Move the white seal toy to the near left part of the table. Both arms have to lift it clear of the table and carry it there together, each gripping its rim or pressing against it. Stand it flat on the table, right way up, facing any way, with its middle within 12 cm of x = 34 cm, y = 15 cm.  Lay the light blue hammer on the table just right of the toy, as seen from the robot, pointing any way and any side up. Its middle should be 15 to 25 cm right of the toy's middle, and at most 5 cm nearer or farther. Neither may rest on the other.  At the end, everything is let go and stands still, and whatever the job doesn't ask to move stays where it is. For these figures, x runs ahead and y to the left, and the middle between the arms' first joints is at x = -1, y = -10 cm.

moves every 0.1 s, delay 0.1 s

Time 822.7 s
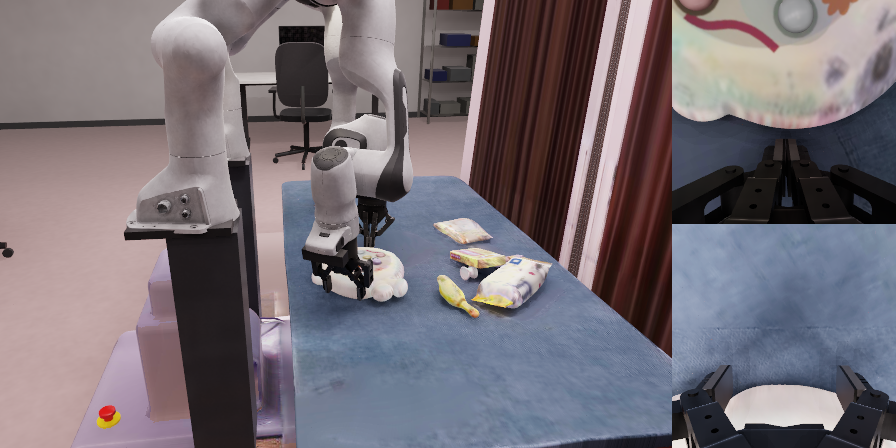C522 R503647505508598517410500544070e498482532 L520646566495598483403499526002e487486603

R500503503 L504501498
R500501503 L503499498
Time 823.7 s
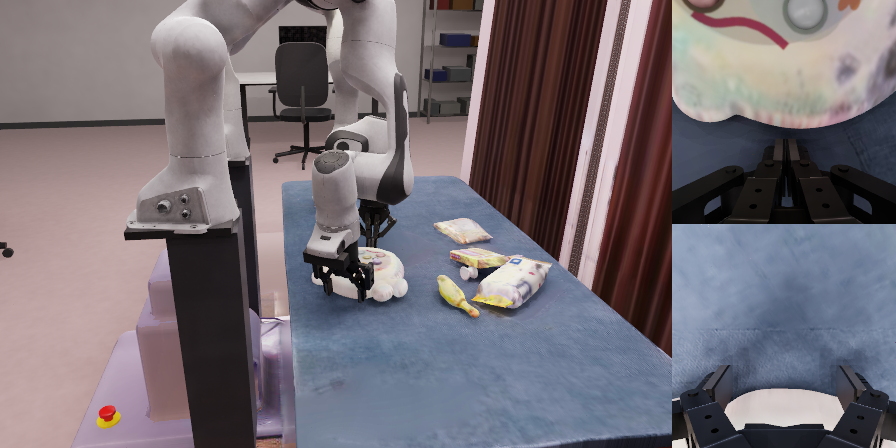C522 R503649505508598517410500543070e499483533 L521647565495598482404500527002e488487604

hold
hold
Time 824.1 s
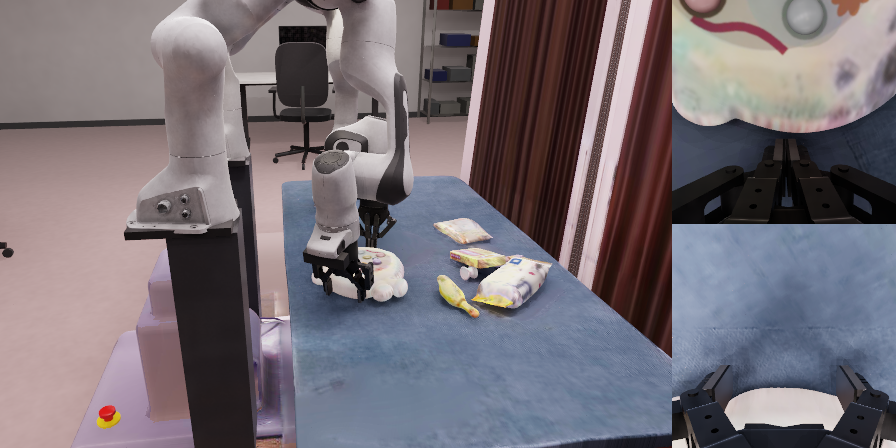C522 R503649506508598517410500543070e499483533 L521647565495598482404500527002e488487604

R504500509 L498500491
R506500512 L497500487500501500499
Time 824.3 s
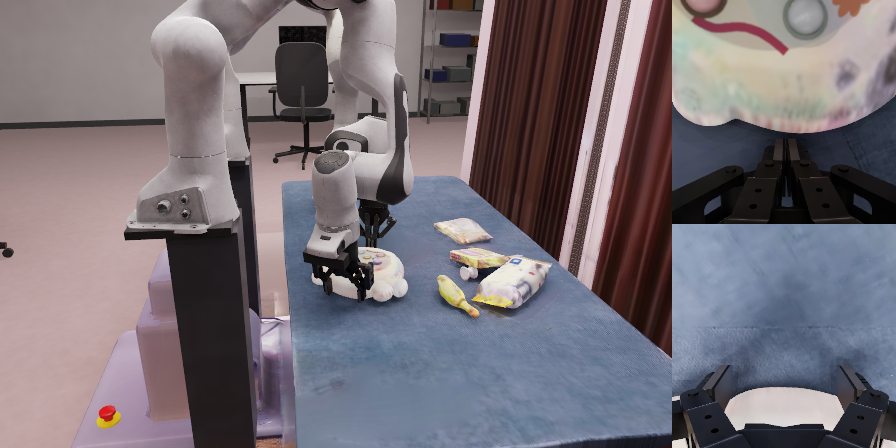C522 R503649506508598517410500543070e499483533 L521647565495598482404500526002e488487604

R507499513501500500500 L496500486
R507498513501500500500 L496500486500501500499
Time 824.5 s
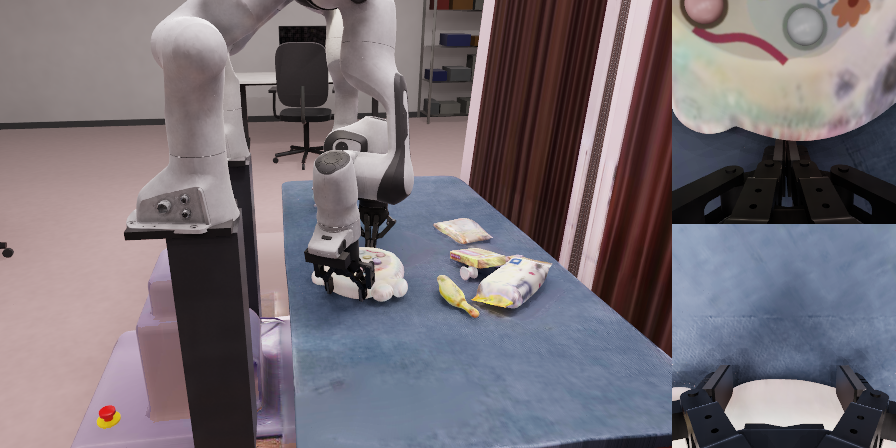C522 R504649508509598518410500543070e499484533 L520647563494598481404500526002e488487603

R506497513502501499500 L496500487499501501499
R509497519504501499500 L494500484
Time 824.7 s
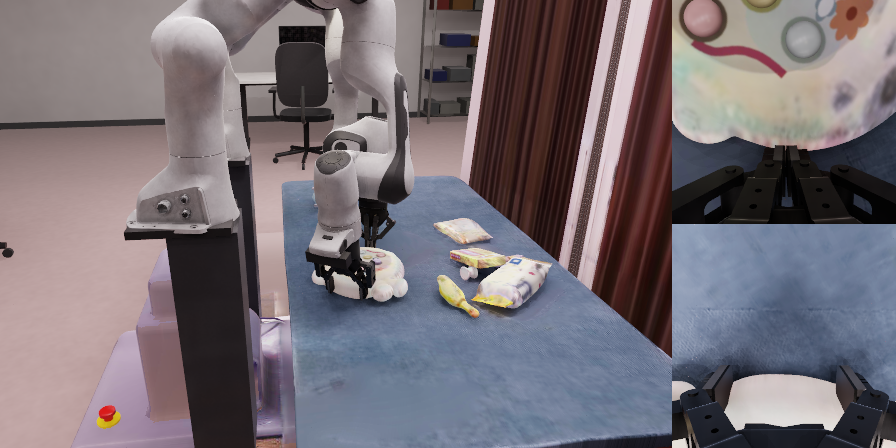C522 R504649509509598519409500543070e499484533 L520647562495598481404500527002e488487603

R512496525505500498500 L492500479498502502499
R515496533507500497500 L489499472497502503499
R519496541510500496500 L486499466496502503499
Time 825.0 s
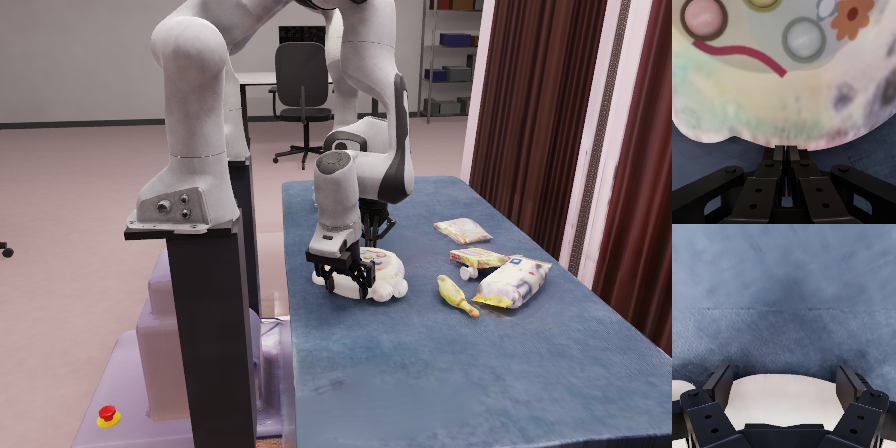C522 R504649509509598519409500542070e499484533 L521647562495598481404500526002e488487603

R522495547511500495500 L483498462496503504499
R524495554513500494500 L480498457495503504499
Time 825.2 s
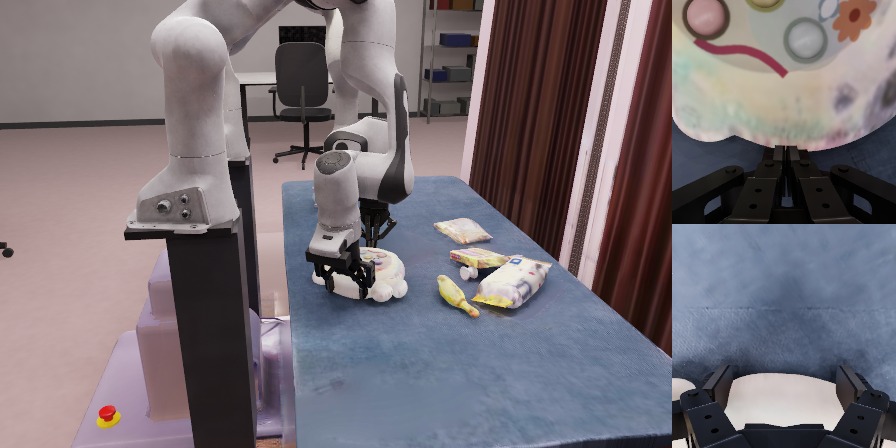C522 R504649509509598519410500543070e499483533 L521647562495598481404500526002e488487603

R523491553513500494500 L479494456495503504499
R522488553513500494500 L478491456495503504499
R520479553513499494500 L476482456495503504499
R518470552513499494500 L474473456496503504499
R518460552513499494500 L474464457496503504499
R520452552513499494500 L475455457496503504499
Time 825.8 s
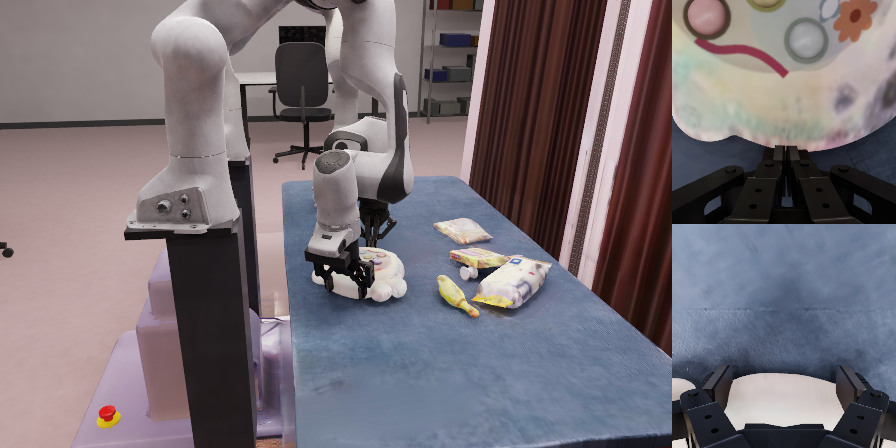C522 R503649509509598519410500543070e498483533 L521646562495598481403500526002e488487603

R521456552513499494500 L476459457496503504499
R522453552513498494500 L475456458496503504499
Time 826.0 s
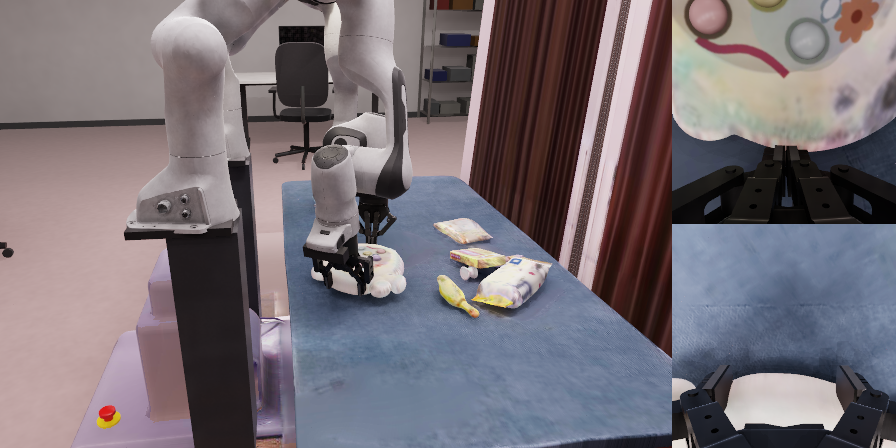C522 R503646509509598519410500544070e497480532 L521643561496598481403501526002e487484603

R521451552513497495500 L474456459496503505499
R520450551513497495500 L473455459496503505499
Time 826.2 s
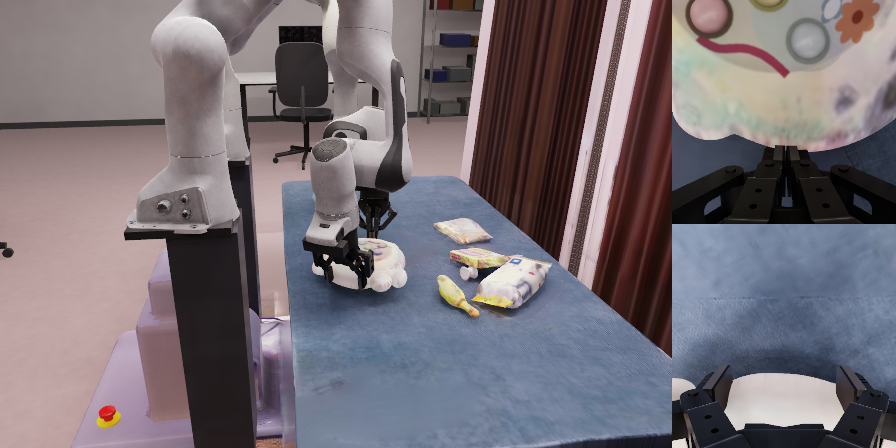C522 R503642509510598519410501544070e495476531 L522639561497598481403502526002e485481603

R520449551513497495500 L473455459497503505499
R520457552513497495500 L473462459497503505499
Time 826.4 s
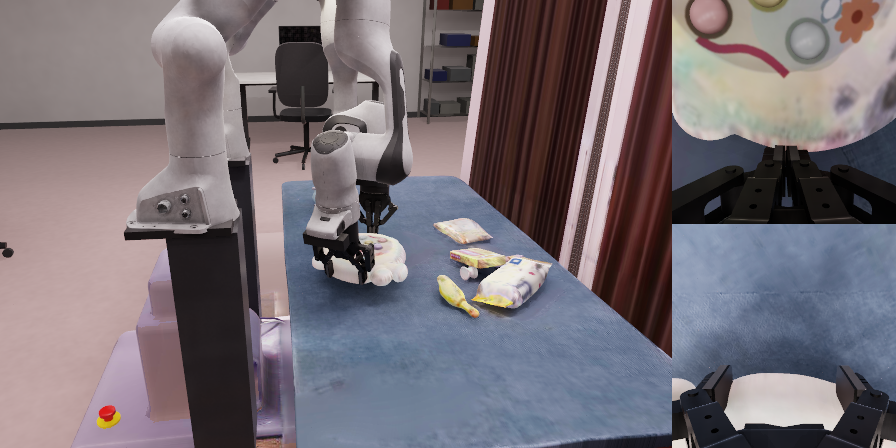C522 R504638509510598519410500544070e494472530 L522635561497598481403502526002e484478604

R519465552513497495500 L472470459497503505499
R519473552512497495500 L472478459497503505499
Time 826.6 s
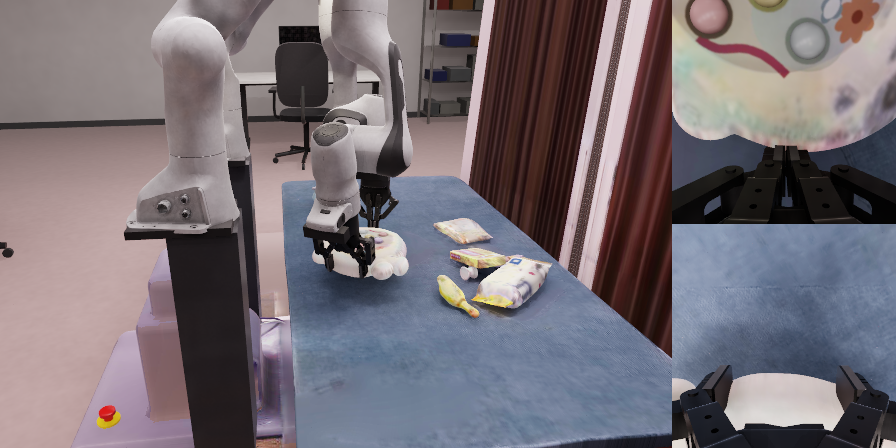C522 R504635509510598519410501544070e492469529 L522632561497598481403502526002e482475604

R518477551512497495500 L471483459497503506499
R519480551512497495500 L471485458497503506499
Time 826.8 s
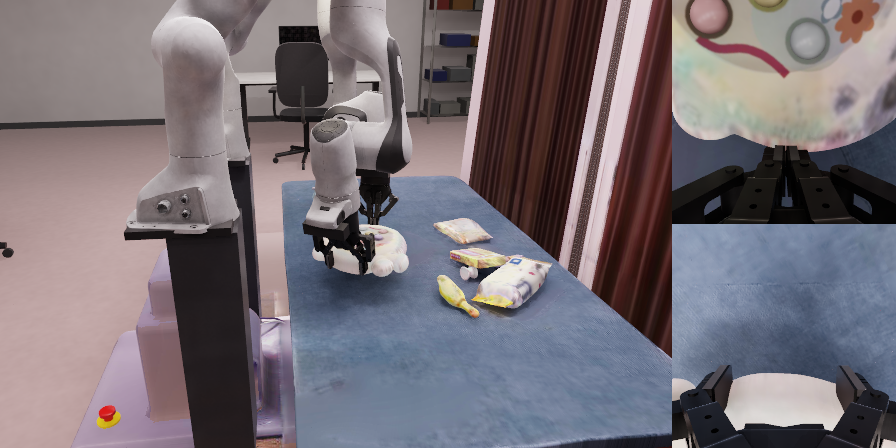C522 R504634509510598519410501544070e491468528 L522631562497598481403502526002e482473605

R519480551512497495500 L472485458496503506499
R520480551512497495500 L473485458496503505499
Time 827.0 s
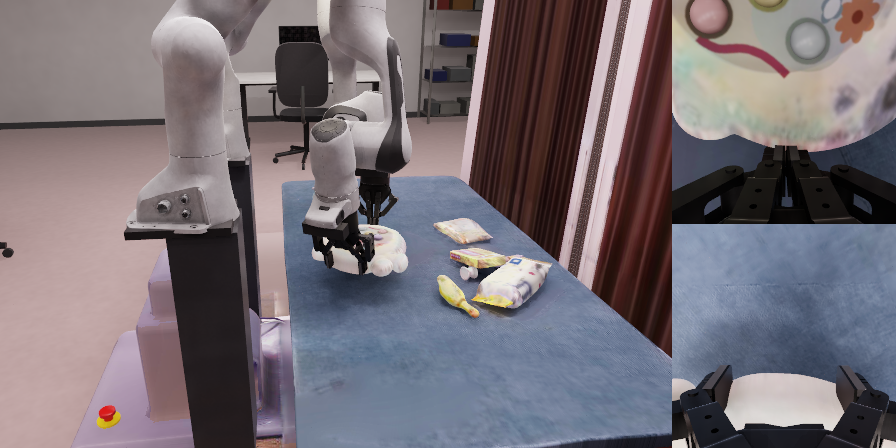C522 R503634509510598519410501544070e491468528 L522631562497598481403502526002e482473605

R520480551512497495500 L473485458496503505499
R520480551512497495500 L473485459496503505499
R524480559512495495500 L476485467497502505499
R528480566512494495500 L478485475497500505499
R529480579512492495500 L477485488496499505499
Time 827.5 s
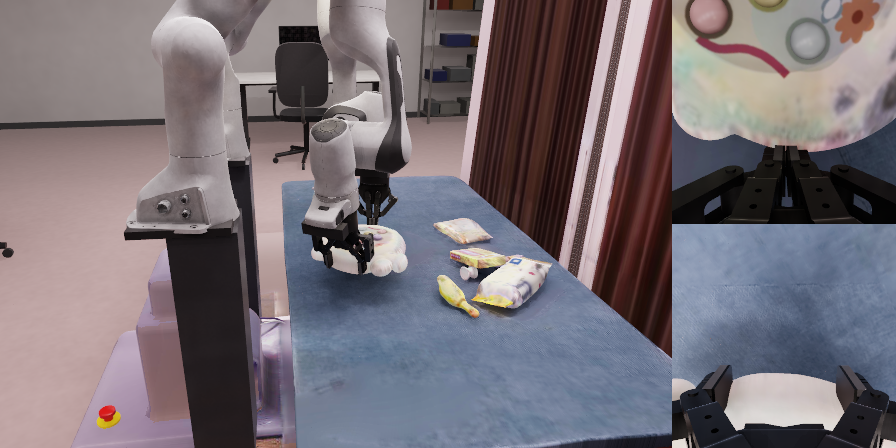C522 R503634510510598519410501544070e491468528 L521631562496598481403501526002e482473605

R528480589512491496500 L475485498496498505499
R525480602512491496500 L473484510496498504499
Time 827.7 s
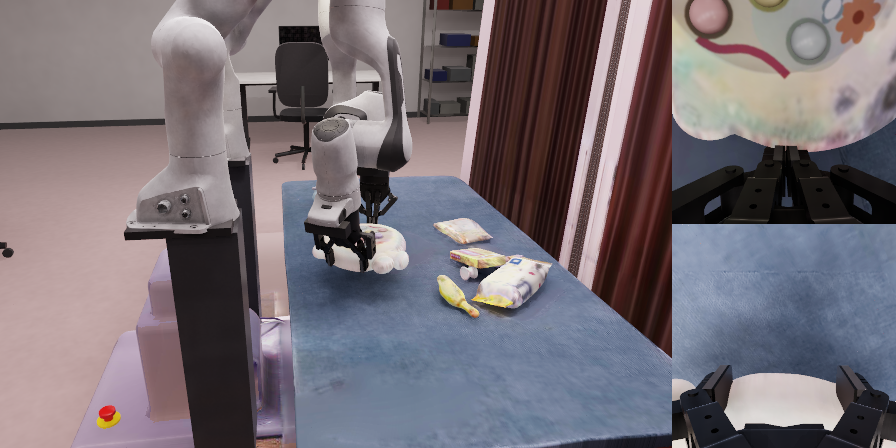C522 R505633513510597520409501542070e490467529 L521631566496598481403500523002e482473607

R522480611511492497500 L472484518496499504499
R519480621511492497500 L471484526496500503499
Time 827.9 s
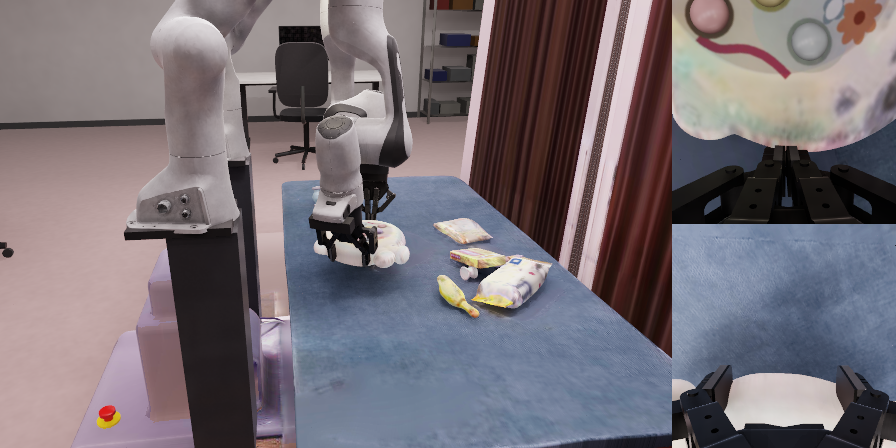C522 R506633520509597522408500538070e489467532 L520632573495598481402499519002e483472612

R517480627511493497500 L472484531496500503499
R516480631511494496500 L473484534495500503499
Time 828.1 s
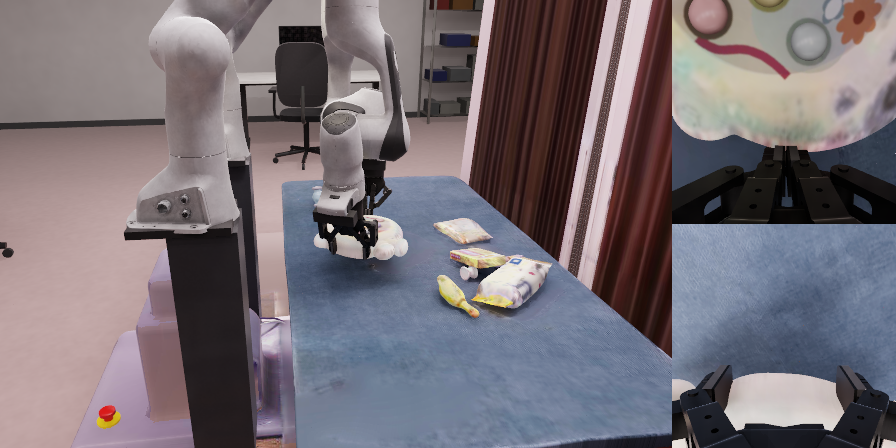C522 R506633530507597522406499535070e487467536 L519632584495598481401498516002e484471619

R515480632511494497500 L474484534495501503499
R514481632511494497500 L475485533495501503499
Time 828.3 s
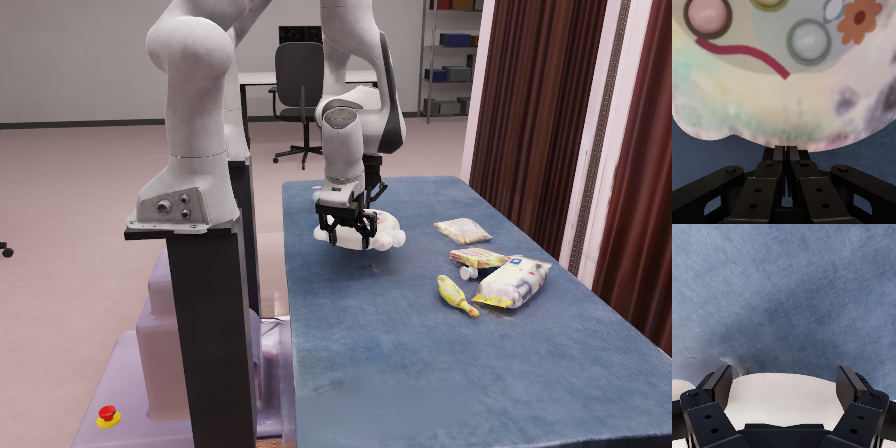C522 R506633542506597522405499532070e484467540 L517632596496598481401498513002e484470627

R514483632511494497500e478501530 L475485532495502503499
R513485631511494498500e481506529 L476486530495502503499
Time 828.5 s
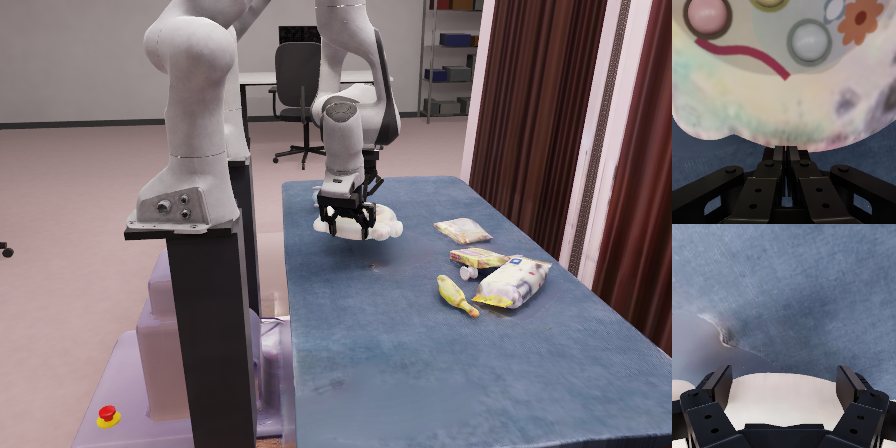C522 R506631554506597523405499530070e482467544 L516632608496598480401498510002e483470636

R511487630510494499500 L476487529495502503499
R510491630510493499500 L476490528495502503499
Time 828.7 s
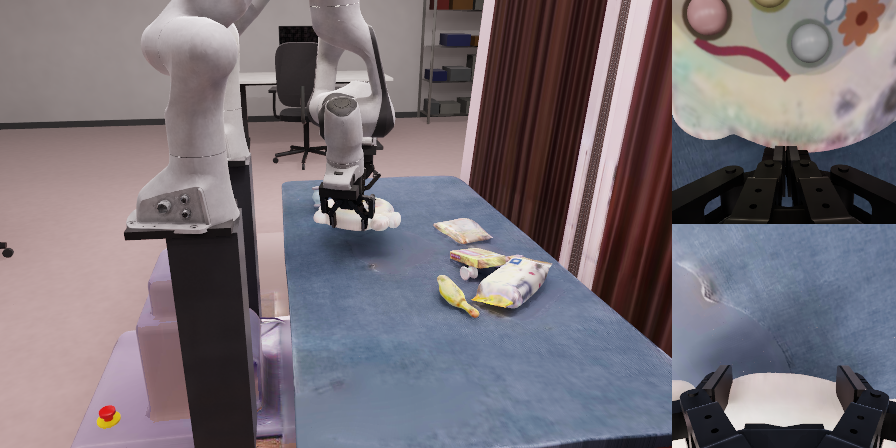C522 R506630565506597523404499528070e480468547 L515631620497598480400498507002e481469644

R509494630510493499500 L477492528495502504499
R509502625511493499500 L478500522495502504499
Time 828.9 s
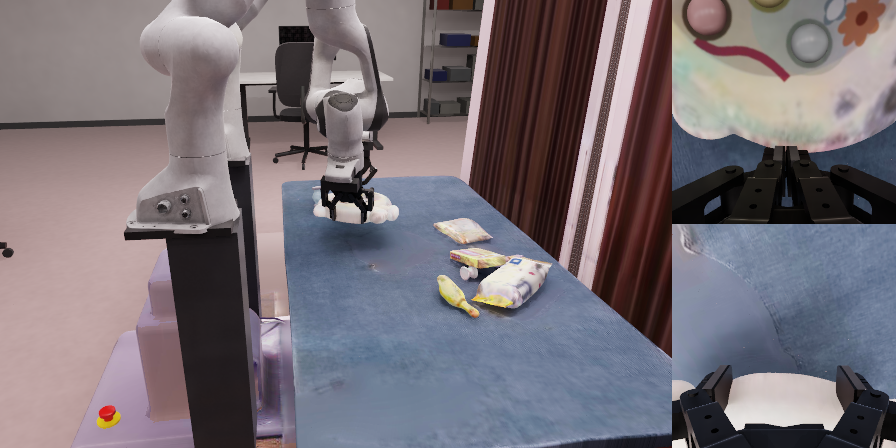C522 R506630576505597523403499525070e479470550 L513631631498598480400499504002e479468652

R508509620511493500500 L479507516494502505499
R508517606510495500500 L481517500493503505499
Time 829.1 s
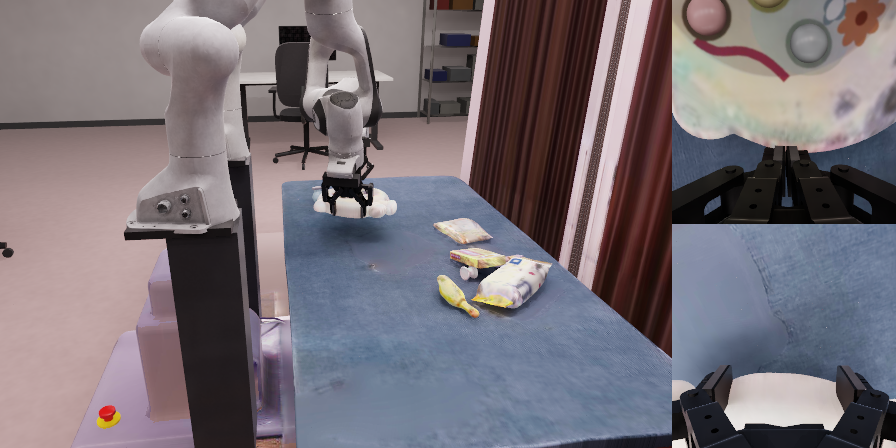C522 R507631587504597523402499522070e480474553 L512632642500598480400500501002e476469658

R507523593510497500500e507544523 L485527487492505506499
R509523578511498500500e501538523 L490531471492506506499
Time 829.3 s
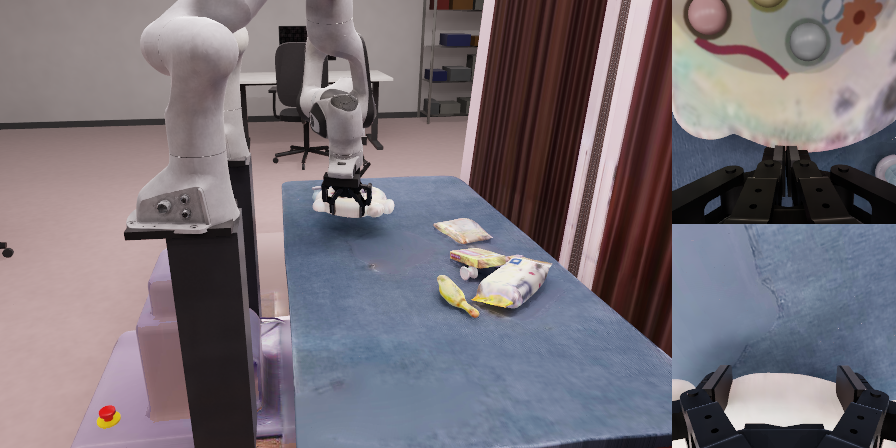C522 R506635595503597523402498520070e482479555 L510633650500598481400500499002e475470663

R511519568511499499500 L492533460492506506499
R512512560510498498500 L493529456493506505499
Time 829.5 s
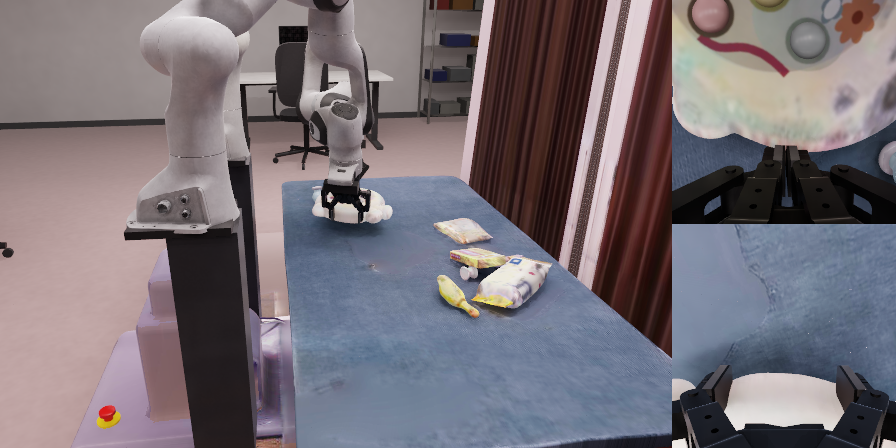C522 R505641598501597523402497520070e483485558 L510637653500598480400500499002e475473666

R512505557510498498500 L492524458493506504499
R510499556510498498500 L492520461494506504499
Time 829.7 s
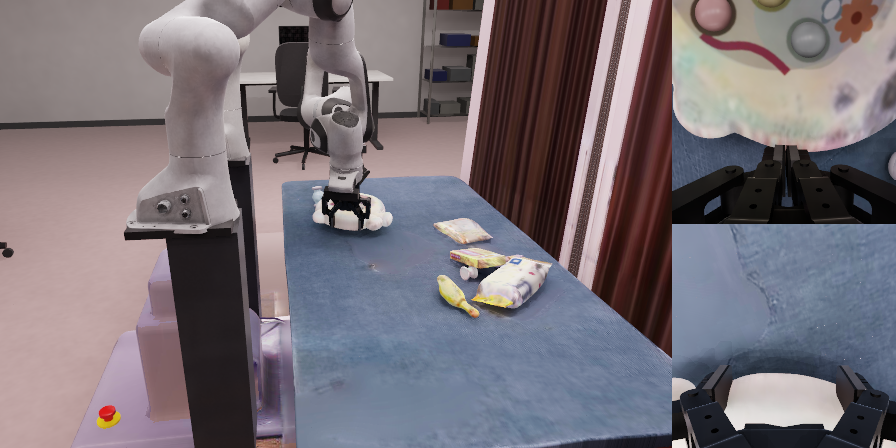C522 R506646597501598522402497520070e483489560 L510641652500598479400499499002e477477667

R510495555510498498500 L491517464495506504499
R510490555511498498500 L491512464495506504499
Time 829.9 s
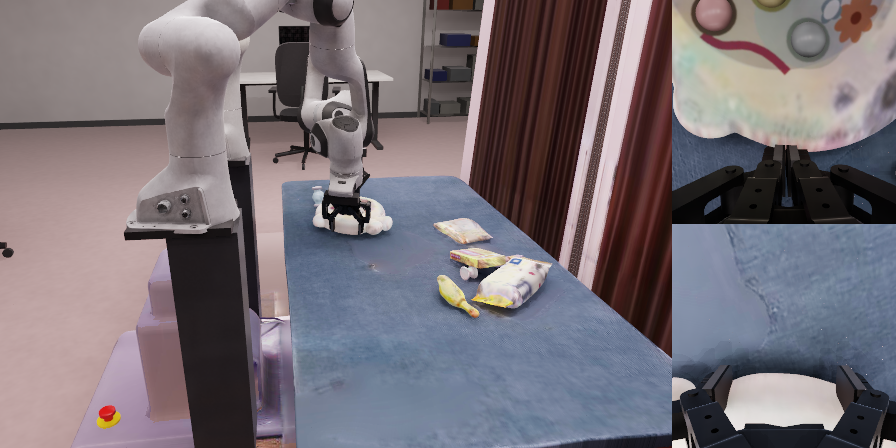C522 R506649597501598521402497521070e483491561 L510643652499598478400499499002e478479668

R510487555511498498500 L491509464495506504499
R510486555511498498500 L491506463496506504499
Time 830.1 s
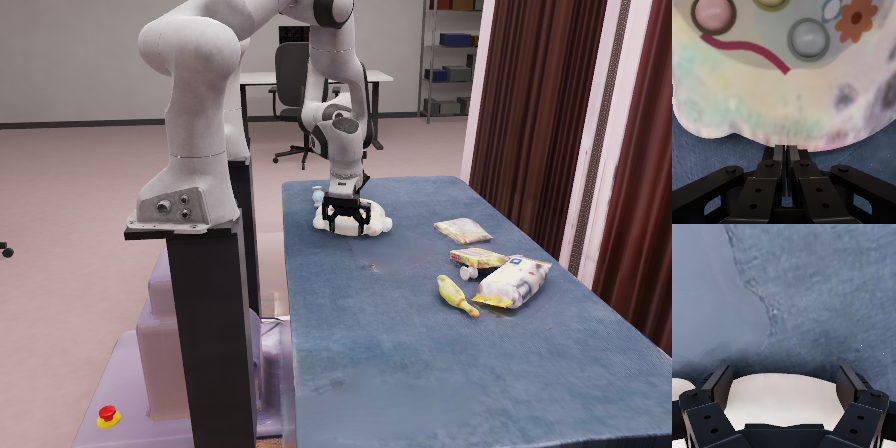C522 R506649597501598521402497520070e483492561 L510645652499598478400499499002e478481668

R510486554511498498500 L491504463496506504499
R509486554511498498500 L491503463496506504499
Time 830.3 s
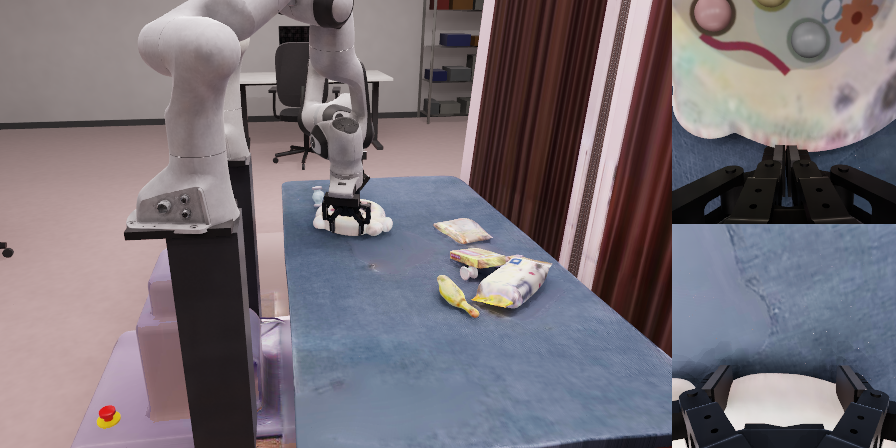C522 R506649597502598521402497520070e483492561 L510645652499598478400499499002e479481669

R509486554511498498500 L491503463495506504499
R508486554511498498500 L490503463495505504499
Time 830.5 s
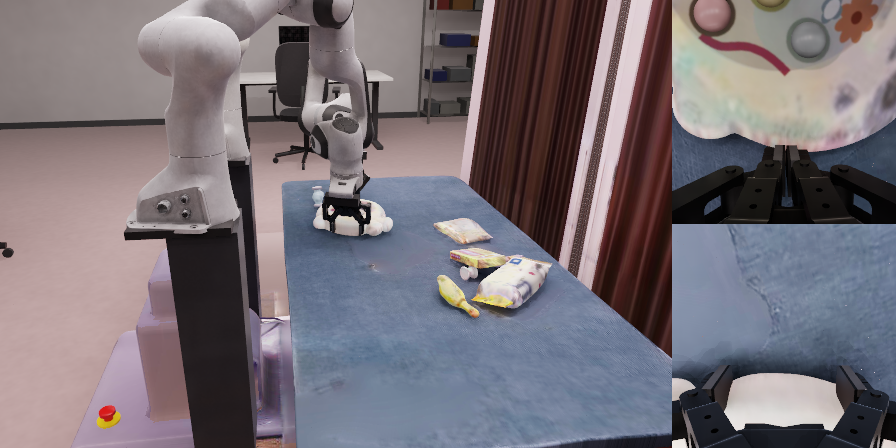C522 R506649597502598521402497520070e483492561 L510645652499598478400499500002e479481668

R508486554511498499500 L490503463495505504499
R508486554511498499500 L490503463495505504499
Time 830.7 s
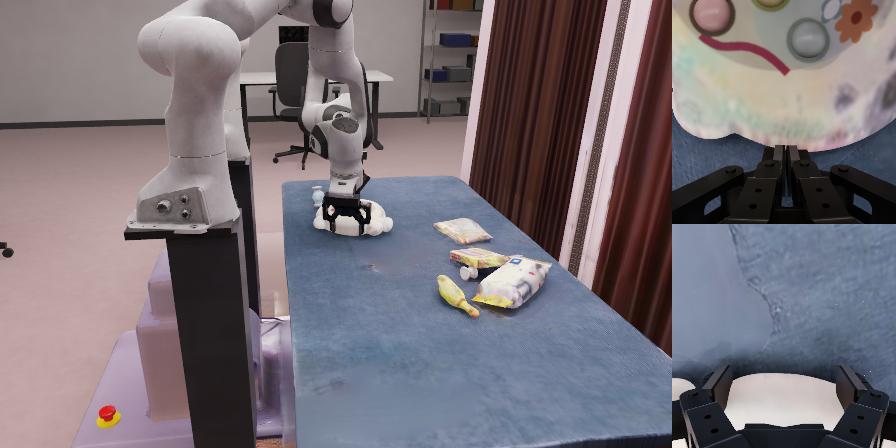C522 R506649597502598520402498520070e483492562 L510645652499598478400499500002e479481668

R508489549510498499500 L491505466496505503499
R507492544508498499500 L492507470497505503499
R507494533506499499500 L494508479498504502499
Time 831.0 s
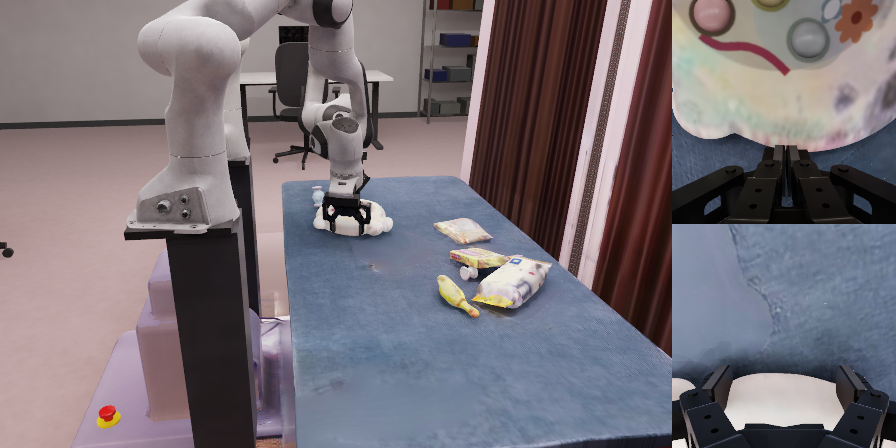C522 R506649598502598520402498520070e483492562 L510645652499598479400499500002e479481668

R507497522503499499500 L496508488500504501499
R507498510500499498500 L497506498501504501499
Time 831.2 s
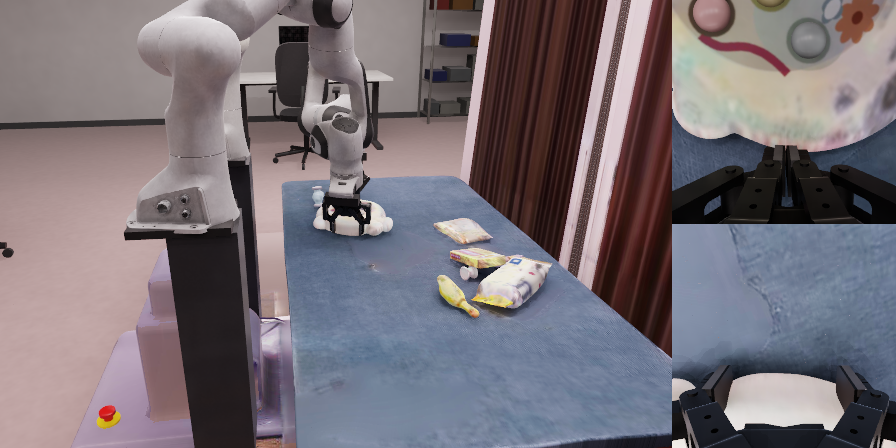C522 R506649598502598520402498520070e483492562 L510646653500598479400500499002e479482669

R507500498498499498500 L499504508503503500499
R506498493498499498500 L499501513502503500499
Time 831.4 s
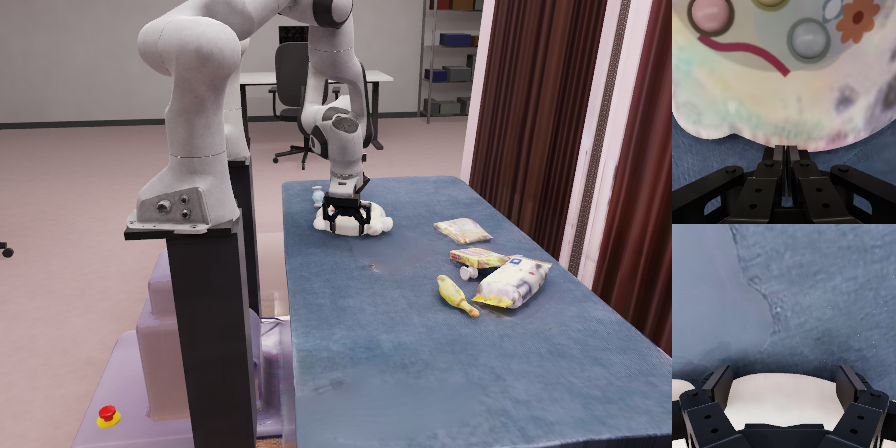C522 R506650598502598520402498520070e483492562 L510647653500598479400500500002e479483669

R505496488498499498500 L499499518502503500499
R504489485498499498500 L498493520502503501499
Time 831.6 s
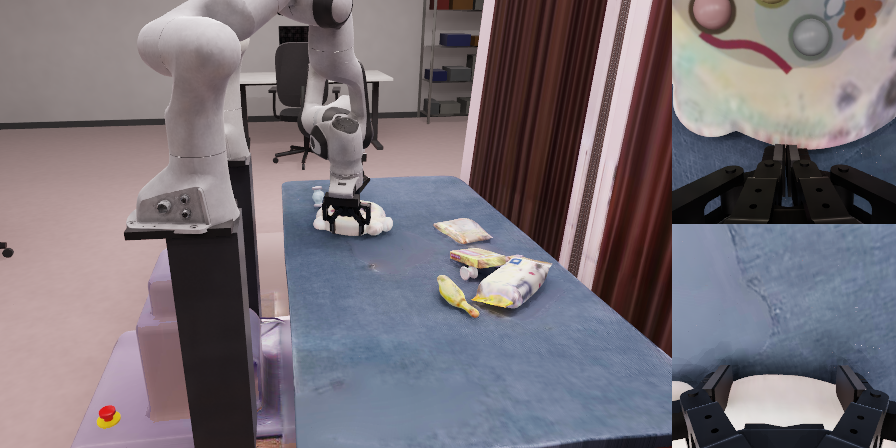C522 R506650597502598520402498520070e482493562 L511647653500598480400500500002e479483669

R503482484 L497486520502502501499
R504468487 L496473518501503501499
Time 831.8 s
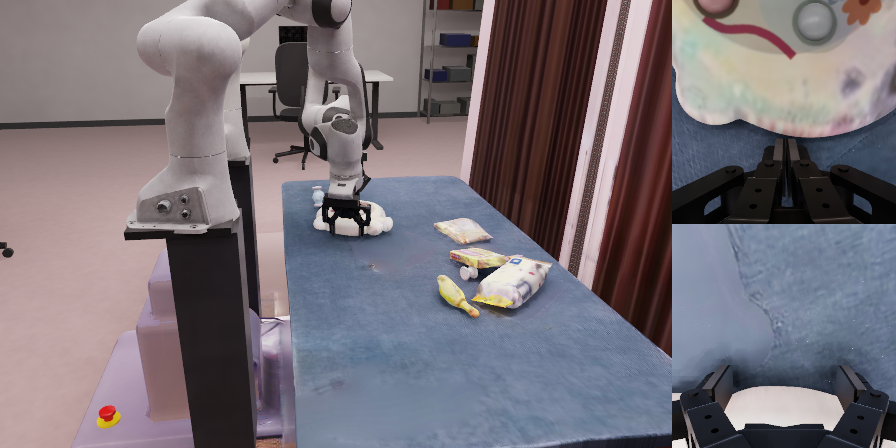C522 R506650595502598518402498520070e482492562 L511646656501598480400501500002e479483669

R505455490 L495462515500503502499
R506442493e499449473 L492450511500503502499
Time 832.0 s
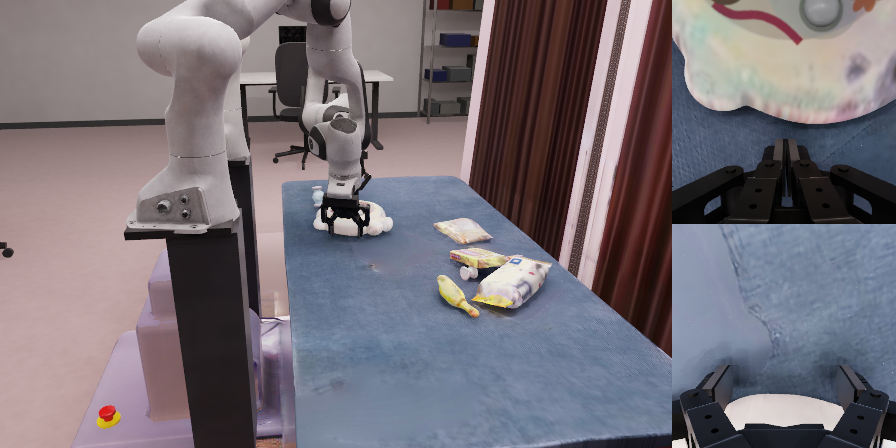C522 R505649593502598517402499520070e481491562 L512645658502598481400502499002e478481669

R506435494e510448457 L490442507500503503499
R508441477499500499500 L487435503502504503540
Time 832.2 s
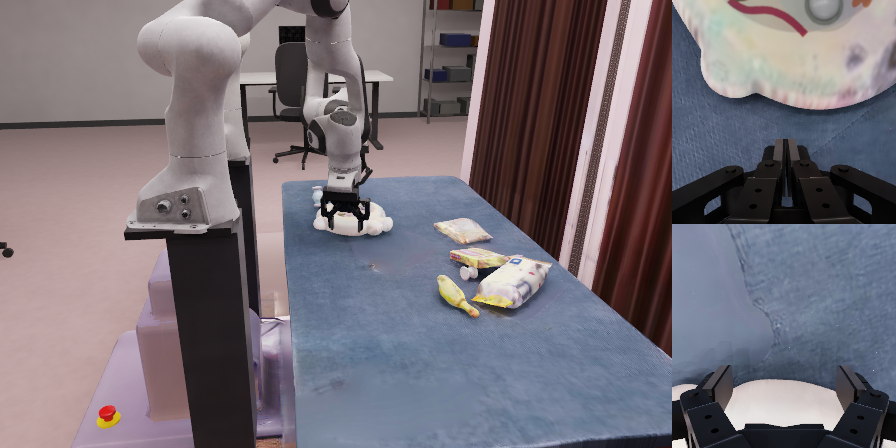C522 R505643593502598518402499520070e482486559 L513640660502598482400502499002e476476669

R510450459498500499500 L484431501504504503540
R512459438496500500500 L470435504505503503540
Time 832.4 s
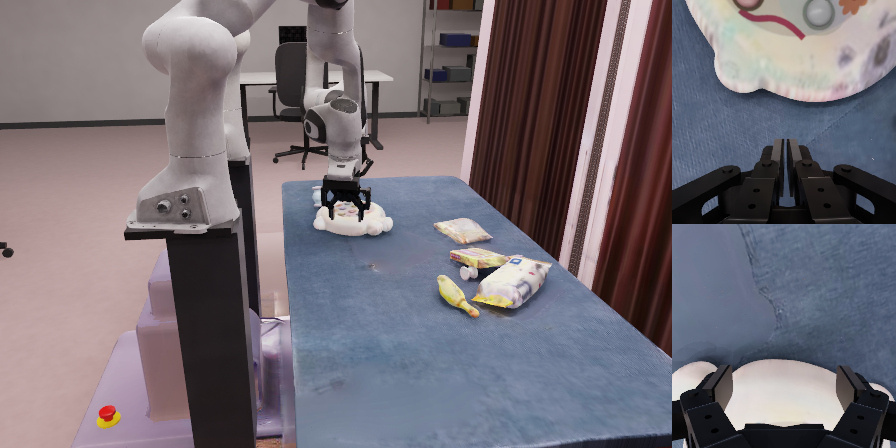C522 R506636592502598518402499519070e484480553 L514632661502598483400502501009e472470666

R513463426495500500500e519466437 L456442507506502503540
R512463422495500500500e525473425 L441459512507502503539
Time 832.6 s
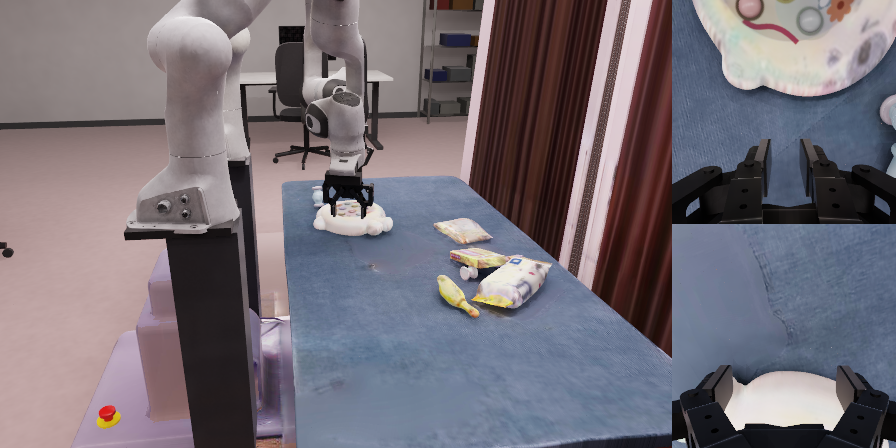C522 R507632584502599516402499520070e487476546 L512624662502599485400503503025e468462663

R512463422496499500500 L432474517508501503531
R515463422496498500500e512474426 L433489518508502502523
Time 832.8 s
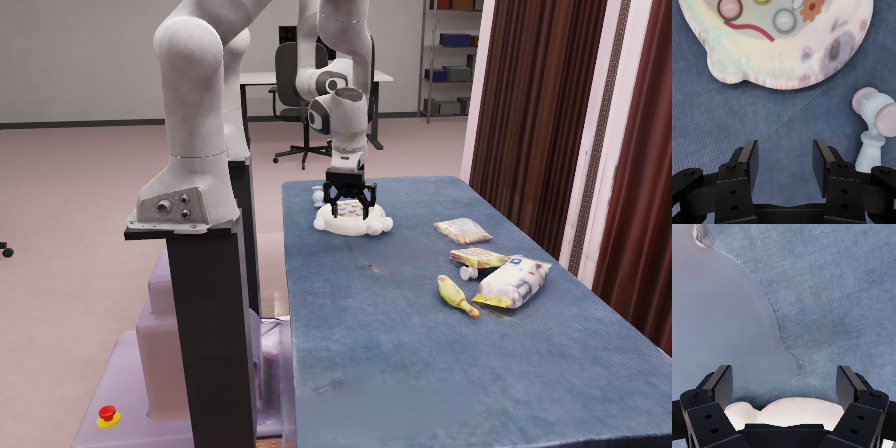C522 R508628573501599513402499521070e491474536 L506619664501599488400502503041e463457660

R515464421496498499500e501473434 L437499518508503501515
R513464423495497498500 L453504513508504501506
